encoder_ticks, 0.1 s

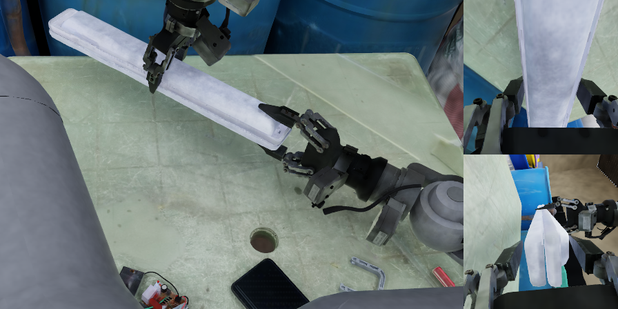R joints -52 53 -5 96 -58 21 9, 511 15 120, 58 81 0, 1 0 100, 67. L joints -40 -71 88 -66 -13 6 72, 617 157 110, 11 14 -98, -81 58 0, 59. Camera 0 197 700, 60 -18 -78, -11 -98 14
1454,2650,1994,3143,1387,2291,2152,67,1587,1237,3050,1301,1904,2111,2869,59

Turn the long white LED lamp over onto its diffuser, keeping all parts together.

1471,2669,1986,3130,1384,2288,2142,67,1587,1239,3051,1299,1901,2111,2867,19
